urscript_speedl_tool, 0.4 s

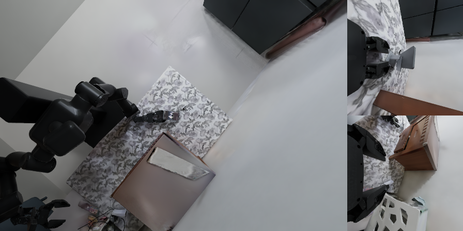R -632 1155 -532, 78 59 -21, -26 -1 -97, 82. L -68 1563 84, 97 20 16, 16 -1 -99, 30. Camera 1589, 0 100 6, 100 0 0

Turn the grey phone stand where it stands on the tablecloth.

speedl(in_tool([0.000, 0.000, 0.000, 0.00, 0.00, 0.00]), a=5) # right
rq_move(0) # right
speedl(in_tool([0.000, -0.001, 0.018, -0.01, 0.00, 0.01]), a=5) # left
rq_move(161) # left
